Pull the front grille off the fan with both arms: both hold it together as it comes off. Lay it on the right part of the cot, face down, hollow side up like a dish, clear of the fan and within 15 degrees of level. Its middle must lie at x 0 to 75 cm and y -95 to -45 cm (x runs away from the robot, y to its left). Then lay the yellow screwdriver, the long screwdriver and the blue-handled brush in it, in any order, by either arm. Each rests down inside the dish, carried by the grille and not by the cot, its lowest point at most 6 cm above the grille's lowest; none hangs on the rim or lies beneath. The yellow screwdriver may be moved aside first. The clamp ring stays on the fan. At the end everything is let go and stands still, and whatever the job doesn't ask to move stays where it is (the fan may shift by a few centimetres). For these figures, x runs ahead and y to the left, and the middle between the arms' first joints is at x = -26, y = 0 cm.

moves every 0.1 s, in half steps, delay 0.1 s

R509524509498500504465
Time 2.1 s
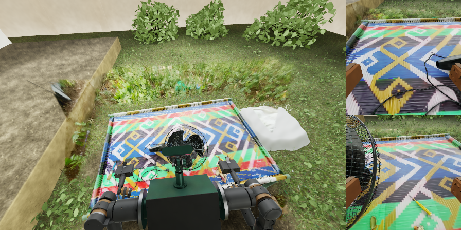C547 R606776386490533594599503510073e623766243 L390787379488534593599501513072e410776236

R520550520497502510465
R530566525485510533474
R531574527472518553485e554516546
R529566529469524563495e551520555
R527562527465526569500
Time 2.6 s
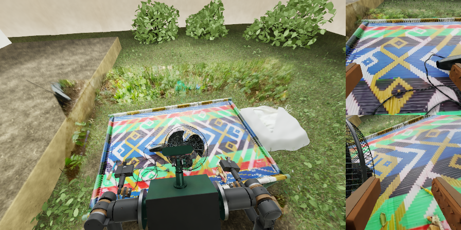C547 R612791391487544589595532498040e629769250 L390787379488534593599501513072e410776236

R526556525461532568500
R526552525459536566500
R522546524461540564500
R522546524460542560500
R520546524458546560500
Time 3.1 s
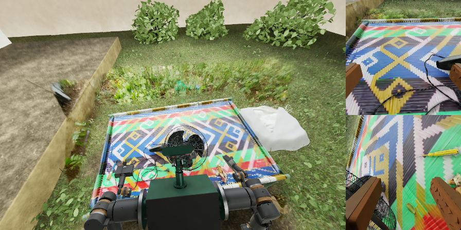C547 R619809396479567571546571447038e632776270 L390787379488534593599501513072e410776236

R520544524456550556500
R518546524456552552500e460524592
R517548526455554550500
R515548526455554546500
R517548526458554540500
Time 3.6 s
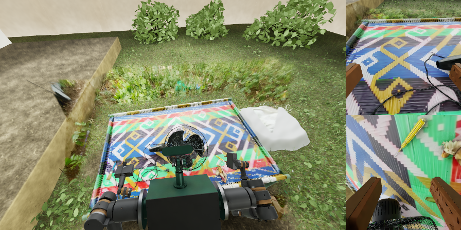C547 R626822401474583549480545413038e625781292 L390787379488534593599501513072e410776236

R516548524460550532500
R514546524465544527500
R512544523470538521500e516490556
R512544521472534517500e525488547
R516540516479526512500
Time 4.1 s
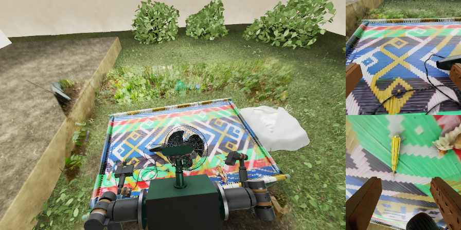C547 R630834405471590533441511420038e624781308 L390787379488534593599501513072e410776236

R512534515485520510500
R503520510493512507500
R495504506e510498503
R494500501e510498497
R496502502
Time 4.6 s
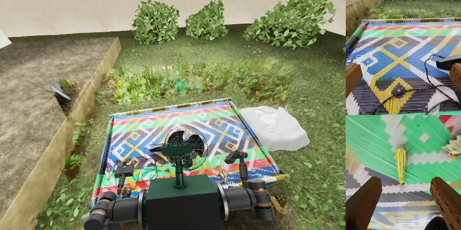C547 R633839408470591529432501427038e627779314 L390787379488534593599501513072e410776236

R494502501
R494500501
R496500502
hold
R489514513502500496500
R477526526507500493500
R471542529509498491500
R471550531511498491500e492502495
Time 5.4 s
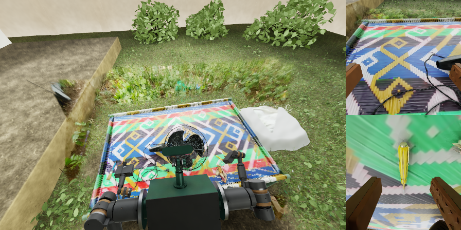C547 R629844413474591534432508427038e625779314 L390787379488534593599501513072e410776236

R475548524507500495500e506498503
R484546514
R493534511
R493522509
R495512506
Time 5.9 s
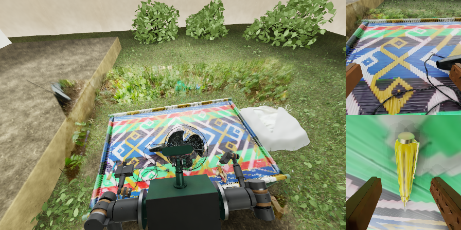C547 R625855417476590536432511428038e624779316 L390787379488534593599501513072e410776236

R498504502e512498501
Re512498499
hold
hold
hold
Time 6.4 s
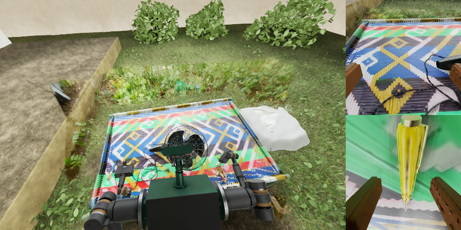C547 R624854418476590537432512427038e625778317 L390787379488534593599501513072e410776236

hold
hold
R500506500500500500462
R500510500500500500462
R500506500500500500471
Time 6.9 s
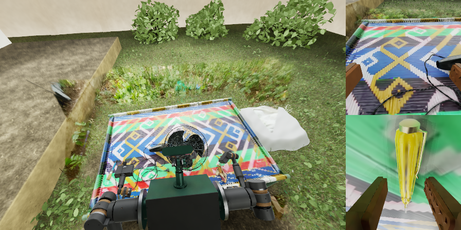C547 R625856418476590536432511427023e625778317 L390787379488534593599501513072e410776236

R500502500500500500483
R500502500500500500488
R500500500500500500489
R500500500500500500489
hold
R501472494
R503446488498504500490
R527436473492522499490
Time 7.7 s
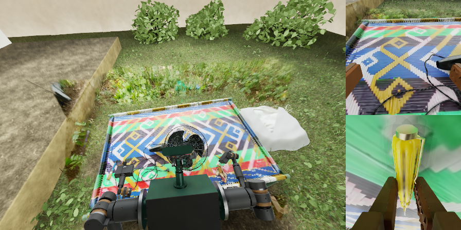C547 R624852417476590536432511428012e625779315 L390787379488534593599501513072e410776236

R549436457488538499490
R573462439486558499490e513508449
R590486429484574496490e508508446
R590496427486580495490
R583496432490582495490
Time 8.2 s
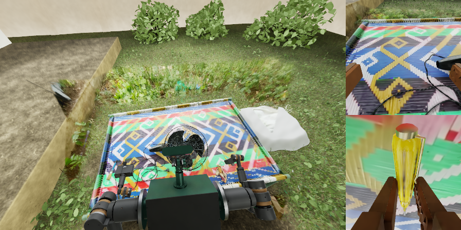C547 R645841401499595531403507478012e625781304 L390787379488534593599501513072e410776236

R577498434494582495490
R577498438499580494490
R577498436503580492490
R579498434507580491490
R575504435509570491490e483504468
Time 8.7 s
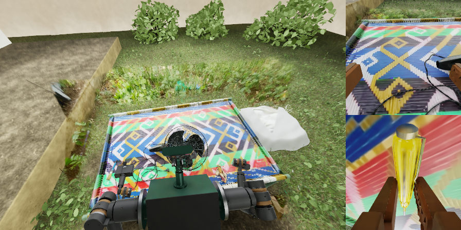C547 R667841383527594521416512552012e617783297 L390787379488534593599501513072e410776236

R573510437511560491490e493502469
R560528444509546491490
R543546454507534493490
R523554468504520496490
R510552479502508498490
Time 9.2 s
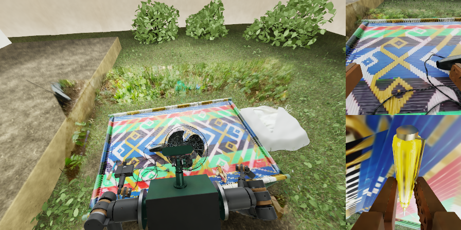C547 R681849371540590516443511581012e614783292 L390787379488534593599501513072e410776236

R503540486
R501530490
R500514496
R500504498e511498495
Re511498495
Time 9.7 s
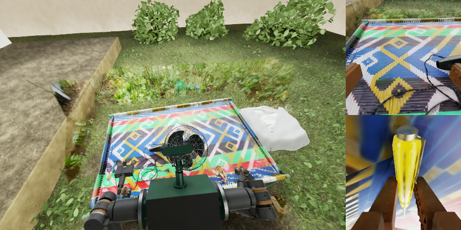C547 R681855369541590516444511582012e614783290 L390787379488534593599501513072e410776236

hold
hold
hold
R500500500500502500540
R500500500500502500540
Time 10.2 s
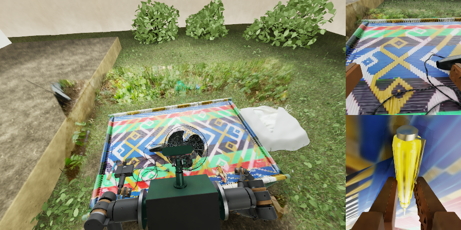C547 R681855369541590516444511582019e614783289 L390787379488534593599501513072e410776236

R498500500500500500540
R500500500500500500540
R500500500500500500530
R500500500500500500519
R500502496500500500508
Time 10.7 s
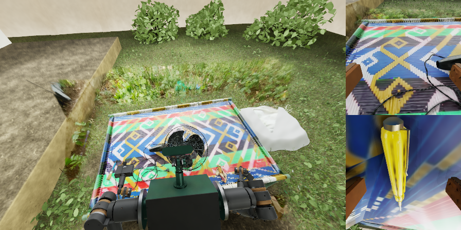C547 R680854371541590518443510582067e614783290 L390787379488534593599501513072e410776236

R501502494
R502502496
R502502496
R493476491 L515504510
R485448488 L530510519
R477422492500494504500 L543512529500502496500
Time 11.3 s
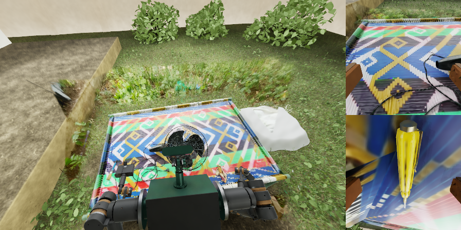C547 R680851368541590516444511582071e614783289 L392787380488534593599501513072e411776238

R468408497499488506500 L551514533501502492500
R451396503501480508500 L560516538500506482500
R437392508503474512500 L568518543501510472500
R424400518505468515500 L572518546500514462500
R413408527507464515500 L575520548499516456500
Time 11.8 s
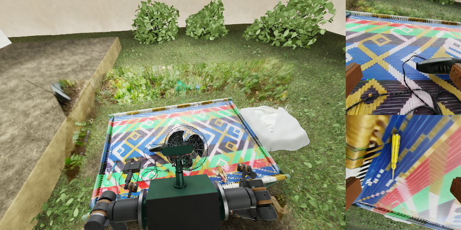C547 R665824368527593523427504568071e613783287 L409793391502535594598479506072e413780248

R402422536508462517500 L571516548495518455500
R393434543510460517500 L568516543493518455500
R391440545512456515500 L562514543492518457500
R389444547512454515500 L560516540488518457500
R389446547514456516500e484500535 L560514540486518456500
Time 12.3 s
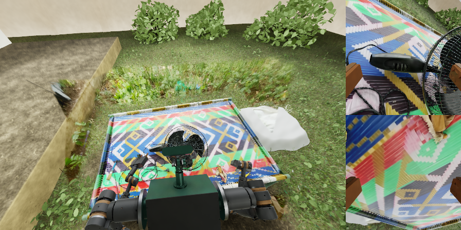C547 R637807378501593536407487535071e612783292 L428798402533535588579439494072e396781263

R389444547519456514500 L560514540484518458500
R389444545521456512500 L560516540482518460500
R389446545521458512500 L560516542480518460500
R389446545521462512500 L560516542480518464500
R389444545521464510500 L558514542481516470500
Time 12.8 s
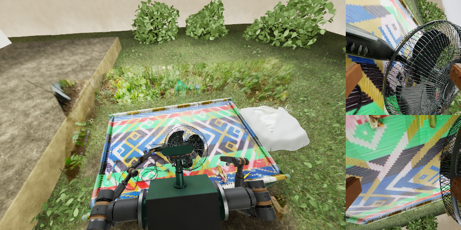C547 R607793391473584547404473493071e608783301 L446802412560530574548412497072e378775286

R393448543521468508500e491496529 L554516540482514476500
R397450542519474508500e493494529 L550516539484512480500
R410466539514480505500 L543518535488510485500
R417478542512484503500 L539514534491510487500e594544510
R433502541510488503500 L548512523492504483500e588540505
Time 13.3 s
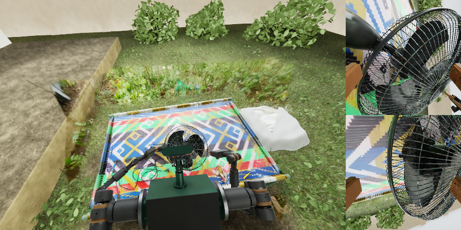C547 R581782402457574552410471466072e604781307 L459808421573528563531405506072e371766310

R450520539506492503500 L536510524497500494500
R469528529e506500501 L528512517
R479528524e514500499 L525508515
R491518513 L513504507e526508503
R498506502 L504500502e516506498
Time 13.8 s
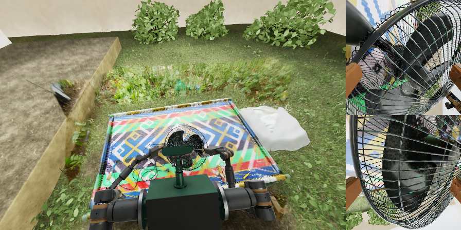C547 R573787410454572552412471462072e602781309 L466811425574527562529405507072e384770312

hold
hold
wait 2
R496516516 L514512516
R497534532 L527526531
R494530523 L526516525
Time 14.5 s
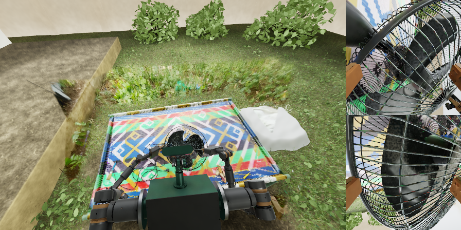C547 R572791413454572552412471462072e603781309 L468814428574527562529405507072e389771313

R491516513 L519502514
R489506505e512500499 L514498503
R490500499e514500497 L510494497e513506493
R490498495 L509494495e509508491
R488498497 L509494495
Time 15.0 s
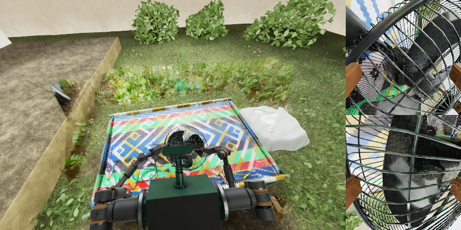C547 R571793415455572552412472463072e604781310 L472813430574527562529405507072e394772315

R488500497 L509496495
R488500497 L509496495
R488498497 L507496495
R490498497e512500499 L507496495
R492498497e514500499 L506496497
